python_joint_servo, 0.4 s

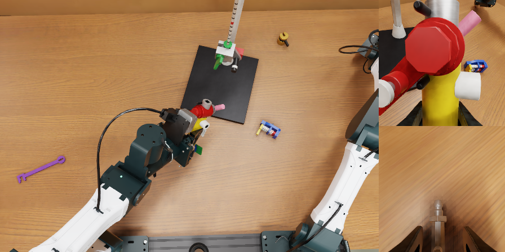R joints -26 156 129 -20 11 10, 582 -585 26, 52 -47 -71, -67 -74 0, 37. L joints -34 67 30 10 13 -4, 280 19 179, 60 -67 -44, -67 -72 18, 28. Camera 34 43 928, 32 -1 -95, -3 -100 0
right.servo_j([-0.459, 2.720, 2.257, -0.353, 0.184, 0.181])
right.gripper.move(0.037)
left.servo_j([-0.589, 1.170, 0.518, 0.173, 0.229, -0.068])
left.gripper.move(0.028)

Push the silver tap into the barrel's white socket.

right.servo_j([-0.460, 2.727, 2.262, -0.357, 0.173, 0.173])
right.gripper.move(0.036)
left.gripper.move(0.000)
